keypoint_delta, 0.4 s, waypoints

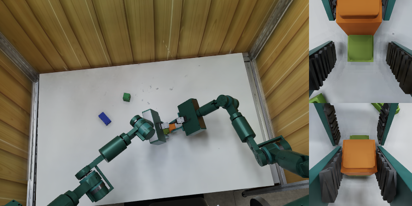R 70 1342 371, -67 72 -18, -25 1 97, 32. L 26 1359 357, 39 91 11, 25 0 -97, 58. Camera 1385, -1 94 35, 100 2 0

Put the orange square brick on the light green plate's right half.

R500500500492500531508500469 L421403496505500562451496524
